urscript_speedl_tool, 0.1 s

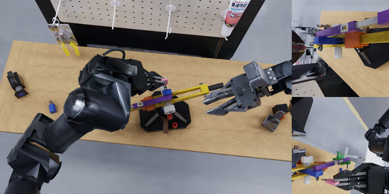R 175 747 262, -81 55 -19, -23 1 97, 23. L 34 749 334, 73 66 18, -23 -2 97, 6. Camera 1164, 0 93 36, 100 0 0

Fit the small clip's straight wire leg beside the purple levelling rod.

speedl(in_tool([0.000, 0.000, 0.000, 0.00, 0.00, 0.00]), a=5) # right
rq_move(198) # right
speedl(in_tool([0.018, -0.001, 0.021, 0.00, 0.00, 0.00]), a=5) # left
rq_move(255) # left
